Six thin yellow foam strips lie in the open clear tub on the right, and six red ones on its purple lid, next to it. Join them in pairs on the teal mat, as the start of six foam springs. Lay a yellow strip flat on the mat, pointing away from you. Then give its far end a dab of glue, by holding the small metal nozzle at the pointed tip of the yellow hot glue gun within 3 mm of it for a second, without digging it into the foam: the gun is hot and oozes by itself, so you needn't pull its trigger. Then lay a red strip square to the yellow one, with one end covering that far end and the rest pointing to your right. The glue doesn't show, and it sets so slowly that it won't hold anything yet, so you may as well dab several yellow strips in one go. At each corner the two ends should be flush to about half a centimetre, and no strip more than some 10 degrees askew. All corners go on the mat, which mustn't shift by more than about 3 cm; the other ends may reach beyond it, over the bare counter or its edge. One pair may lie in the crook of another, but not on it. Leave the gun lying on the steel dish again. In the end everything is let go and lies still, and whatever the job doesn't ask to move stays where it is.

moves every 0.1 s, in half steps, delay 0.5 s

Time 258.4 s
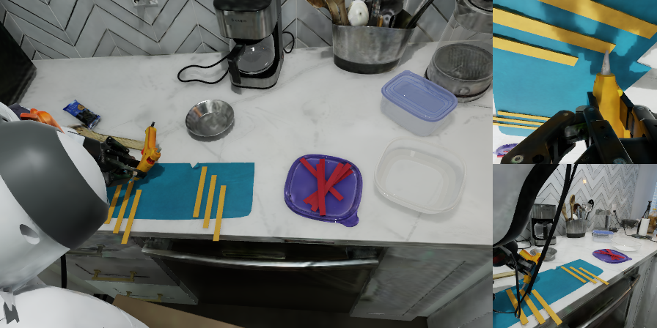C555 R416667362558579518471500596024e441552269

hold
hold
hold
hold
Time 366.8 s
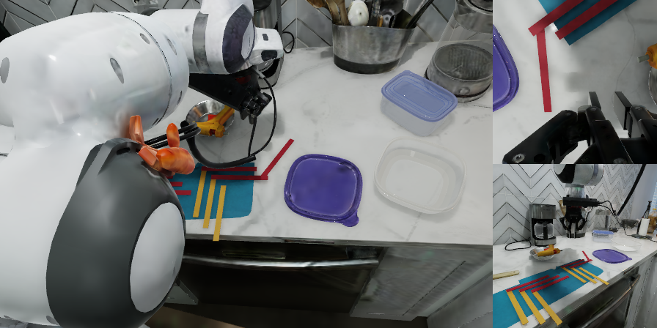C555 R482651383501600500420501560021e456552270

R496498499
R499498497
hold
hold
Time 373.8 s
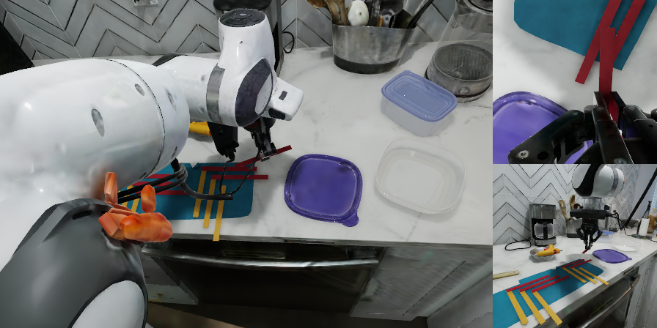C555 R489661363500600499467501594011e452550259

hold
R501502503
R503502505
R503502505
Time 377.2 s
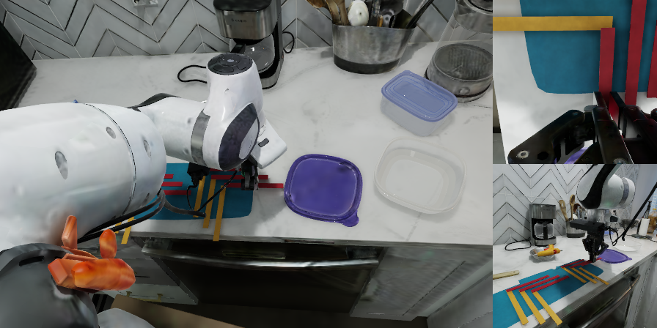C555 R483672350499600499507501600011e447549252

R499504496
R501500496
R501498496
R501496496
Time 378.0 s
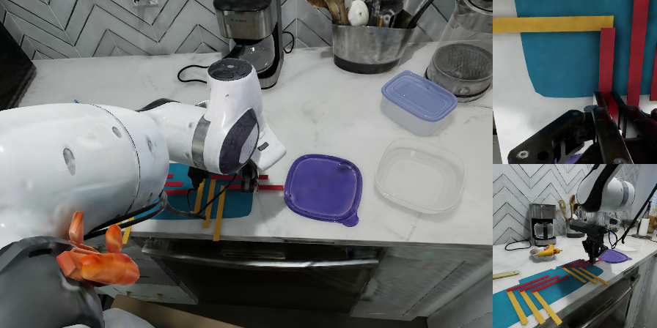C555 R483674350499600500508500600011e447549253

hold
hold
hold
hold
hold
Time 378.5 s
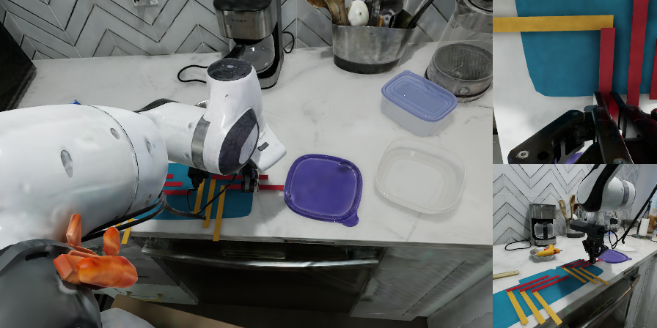C555 R483673350500600500508500600011e447549252

R489476501
R480452502
R474470502
R470494503
R480516502
R492530497
R497526501
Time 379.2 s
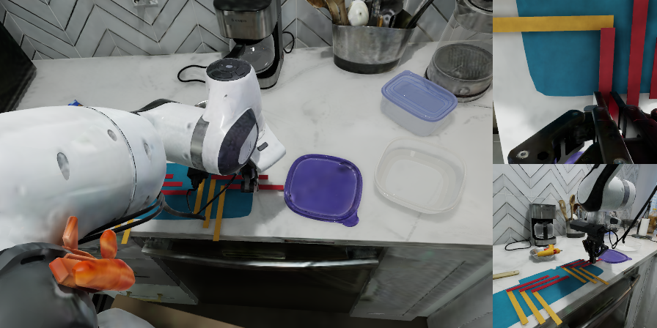C555 R483673350500600500508500600011e446549252

R500520506
R499512508
R501508511
R501508511
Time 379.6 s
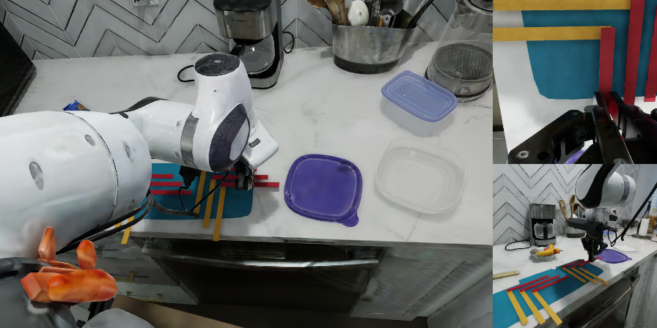C555 R480670350502600500508499600011e444550249

R501508509
R499506508
R500502506
R498498506
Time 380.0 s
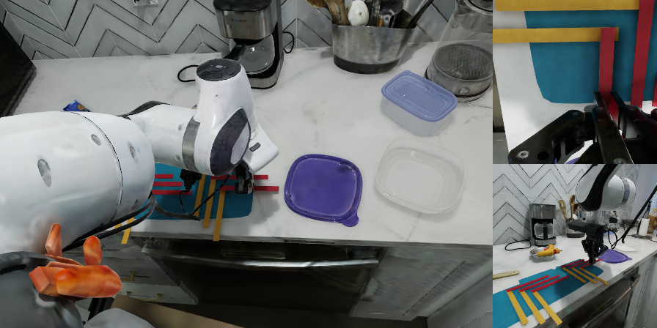C555 R480672349501600500508500600011e445550250

R496496505
R494496504
R495496503
hold
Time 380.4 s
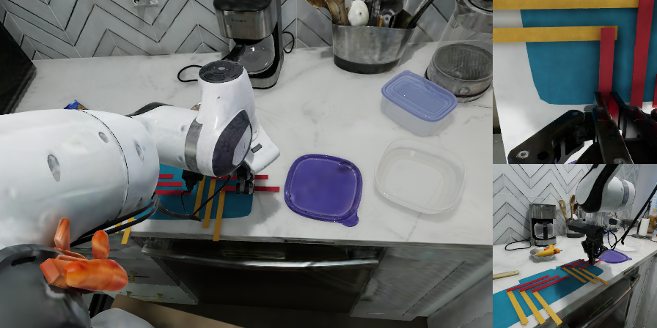C555 R481674349501600500508500600011e445550251

hold
hold
hold
hold
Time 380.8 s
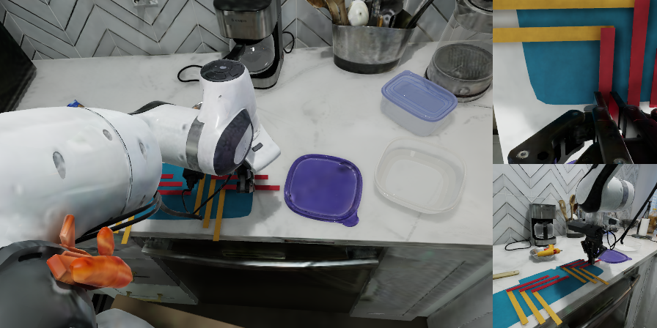C555 R481673350500600500508500600011e446550252

hold
hold
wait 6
R500498500500498500514
R500500500500498500510
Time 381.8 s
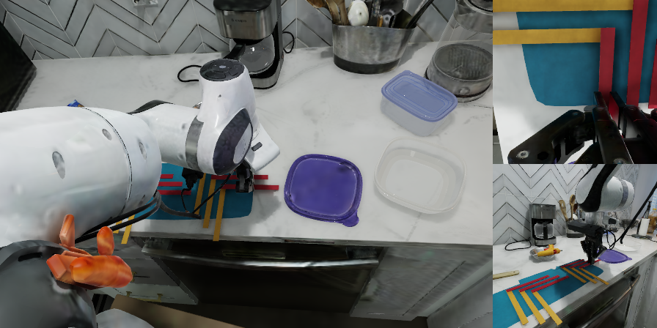C555 R480673350500600500508500600011e446550252

R501500498500498500510
hold
R485446501500496500500
R467392504500494500500
R433374512501476498529
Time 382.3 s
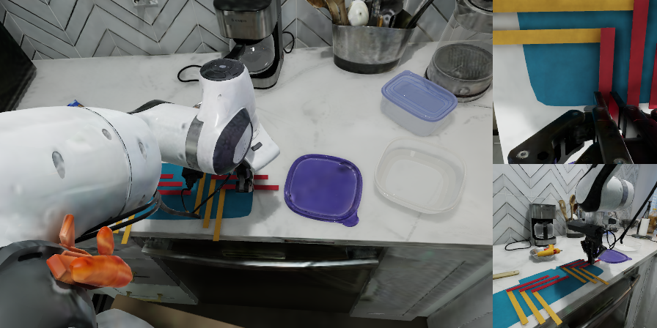C555 R480673350500600500508500600015e446550252

R406378515503460497529
R398408510503432497527
R401436507503410499518
R410450506501400498509
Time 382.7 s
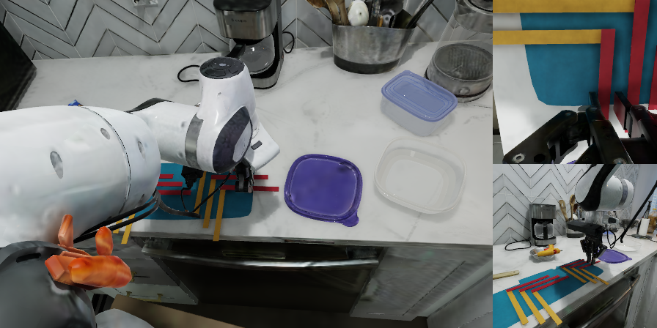C555 R480673350499600499507501600021e446550252

R417452508501400498500
R420448512501400498500
R422444512501402498500
R424440513501400498500
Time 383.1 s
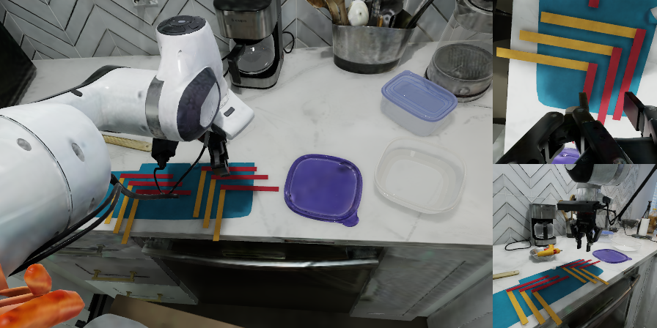C555 R466654353499600500483500599045e442550242

R424440513501400498500
R430442515501404498500
R434446516501406496500
R464468513501428496500
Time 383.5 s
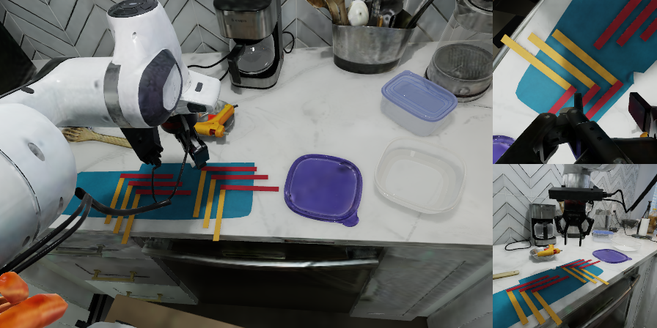C555 R452647355499600500437500577050e443551239

R492490510499448496500
R512504508499470496500
R520510509497484495500
R516508509500492494500
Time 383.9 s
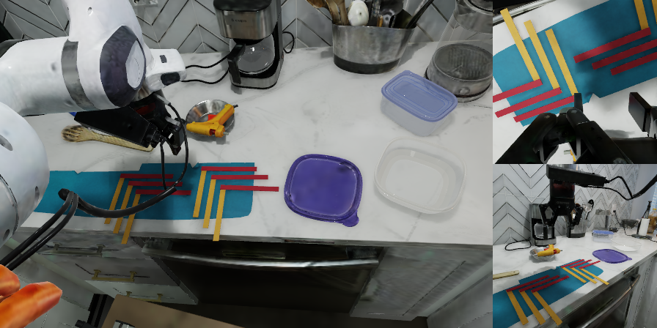C555 R439638356498600500407498536050e445551237

R512506508500496494500
R510502508500498494500
R510502508500500494500
R508502507
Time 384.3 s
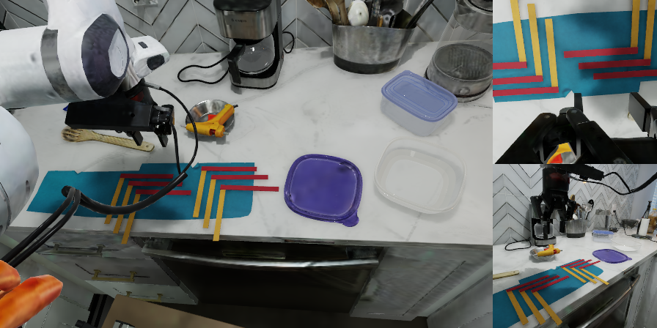C555 R435634356497600500401497511050e446551237

R506502506
R503502505
hold
hold
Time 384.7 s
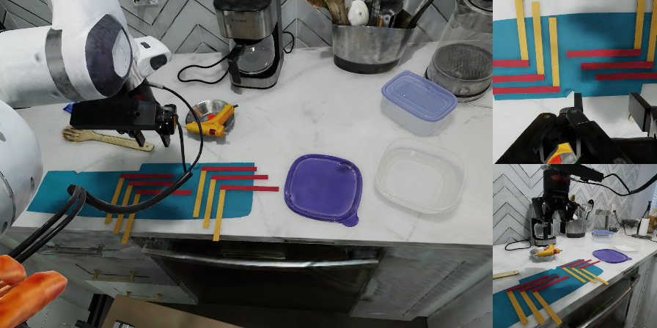C555 R435635357498600500400498508050e446550238

hold
hold
hold
hold
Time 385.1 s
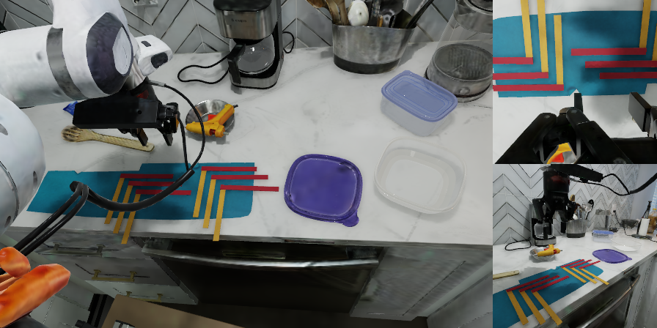C555 R437635357500600499400500507050e446550239

hold
hold
hold
hold
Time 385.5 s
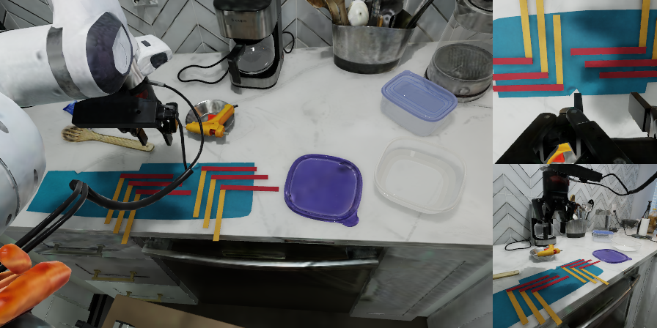C555 R436635357500600499400500508050e446550239

hold
hold
hold
hold
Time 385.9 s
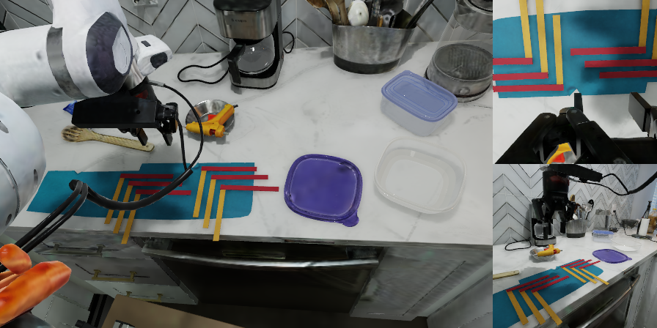C555 R436635357500600499400500509050e446550239

hold
hold
hold
hold
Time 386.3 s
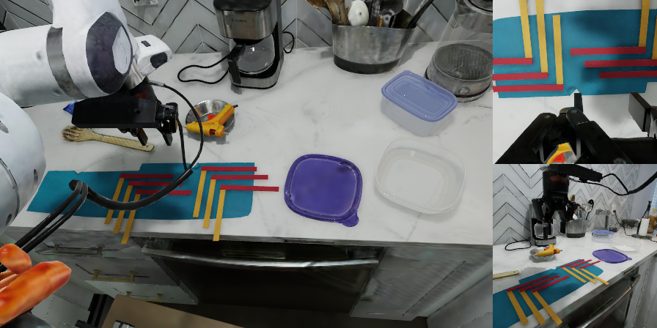C555 R436635357500600499400500509050e446550239

done
